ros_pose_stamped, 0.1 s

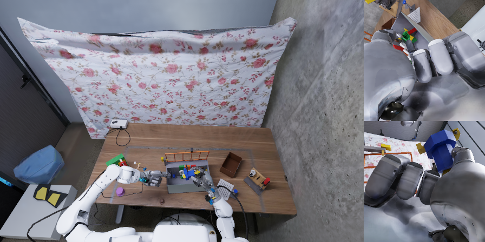R 380 -45 330, -5 89 46, -97 -16 19, 33, tips -53 -140 234, -51 -183 235, -22 -137 133, -3 -139 130, 16 -145 125. L 399 88 256, -18 -98 -13, 7 12 -99, 23, tips -74 146 220, -72 176 220, -35 144 124, -15 144 123, 4 153 118. Camera -81 -19 1332, 65 3 -76, 3 -100 -2
right_pose: {position: {x: 0.3804, y: -0.0451, z: 0.3301}, orientation: {x: -0.338, y: 0.394, z: 0.682, w: 0.516}}
right_gripper: {position: 0.0329}
right_thumb: {thumb_x: -0.0534, thumb_y: -0.1395, thumb_z: 0.2344}
right_index: {index_x: -0.0506, index_y: -0.1830, index_z: 0.2347}
right_middle: {middle_x: -0.0218, middle_y: -0.1371, middle_z: 0.1333}
right_ring: {ring_x: -0.0028, ring_y: -0.1391, ring_z: 0.1301}
right_little: {little_x: 0.0161, little_y: -0.1454, little_z: 0.1246}
left_pose: {position: {x: 0.3987, y: 0.0880, z: 0.2558}, orientation: {x: -0.084, y: -0.747, z: 0.658, w: 0.046}}
left_gripper: {position: 0.0227}
left_thumb: {thumb_x: -0.0736, thumb_y: 0.1462, thumb_z: 0.2199}
left_index: {index_x: -0.0722, index_y: 0.1763, index_z: 0.2197}
left_middle: {middle_x: -0.0351, middle_y: 0.1439, middle_z: 0.1241}
left_ring: {ring_x: -0.0153, ring_y: 0.1442, ring_z: 0.1234}
left_little: {little_x: 0.0044, little_y: 0.1527, little_z: 0.1175}

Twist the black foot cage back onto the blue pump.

right_pose: {position: {x: 0.3802, y: -0.0450, z: 0.3301}, orientation: {x: -0.337, y: 0.394, z: 0.682, w: 0.516}}
right_gripper: {position: 0.0000}
right_thumb: {thumb_x: -0.0535, thumb_y: -0.1394, thumb_z: 0.2344}
right_index: {index_x: -0.0505, index_y: -0.1827, index_z: 0.2346}
right_middle: {middle_x: -0.0217, middle_y: -0.1371, middle_z: 0.1334}
left_pose: {position: {x: 0.4097, y: 0.1049, z: 0.2361}, orientation: {x: -0.153, y: -0.767, z: 0.622, w: 0.040}}
left_gripper: {position: 0.0257}
left_thumb: {thumb_x: -0.0731, thumb_y: 0.1470, thumb_z: 0.2196}
left_index: {index_x: -0.0720, index_y: 0.1757, index_z: 0.2195}
left_middle: {middle_x: -0.0351, middle_y: 0.1438, middle_z: 0.1241}
